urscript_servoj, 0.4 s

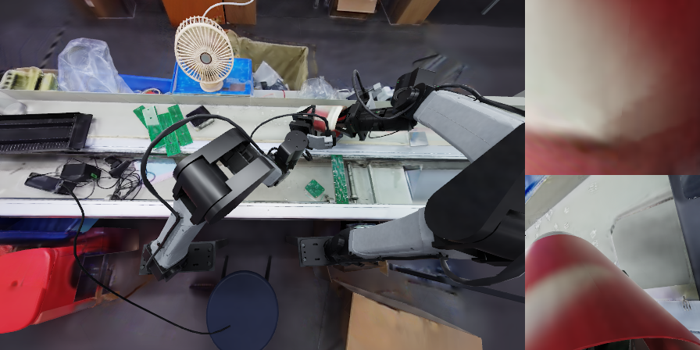R joints -21 100 68 -43 -44 12, 375 -248 115, 43 58 -69, -27 -64 -72, 19. L joints -51 135 67 67 -17 63, 408 -196 96, 83 -56 -2, -27 -37 -89, 73. Camera 63 -1 559, 31 -4 -95, -4 -100 3
servoj([-0.3694, 1.7455, 1.1908, -0.7471, -0.7728, 0.2148]) # right
rq_move(206) # right
servoj([-0.8934, 2.3565, 1.1648, 1.1695, -0.2949, 1.0920]) # left
rq_move(66) # left

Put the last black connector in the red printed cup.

servoj([-0.3703, 1.7349, 1.1900, -0.7471, -0.7763, 0.2123]) # right
rq_move(255) # right
rq_move(98) # left
